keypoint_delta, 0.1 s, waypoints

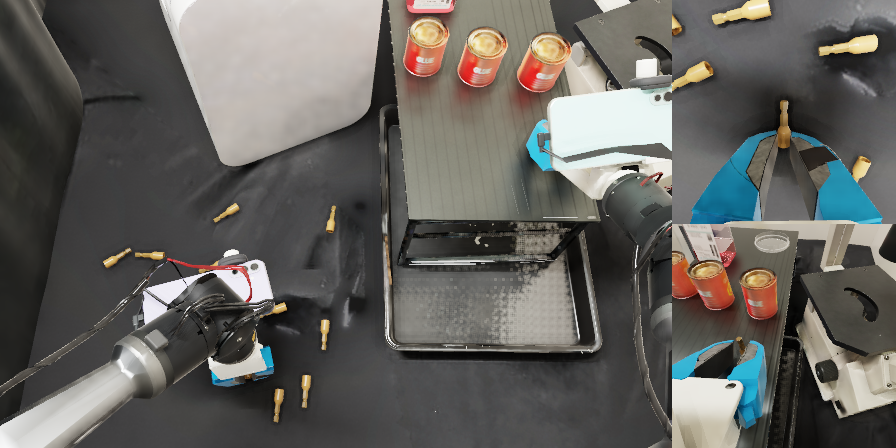R 304 693 441, -5 58 82, 100 0 6, 18. L -111 875 144, 0 100 0, 97 0 23, 11. Camera 886, 1 92 40, 100 -2 0

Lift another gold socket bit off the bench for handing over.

R501474468472498492481505498 L497474497500498507521500514
